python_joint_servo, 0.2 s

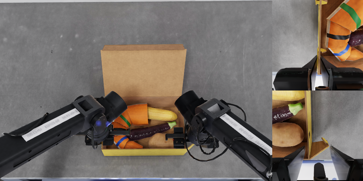R joints 32 86 58 -63 0 30, 202 -173 69, -1 0 -100, 2 -100 0, 52. L joints -44 94 68 -63 -1 -46, 207 100 68, 0 0 -100, 3 -100 0, 5. Camera -15 -15 848, 46 2 -89, 2 -100 -1
right.servo_j([0.563, 1.495, 1.019, -1.106, -0.007, 0.527])
right.gripper.move(0.052)
left.servo_j([-0.764, 1.646, 1.189, -1.095, -0.014, -0.798])
left.gripper.move(0.005)

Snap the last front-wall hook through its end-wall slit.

right.servo_j([0.581, 1.508, 1.026, -1.103, -0.008, 0.545])
right.gripper.move(0.045)
left.gripper.move(0.000)
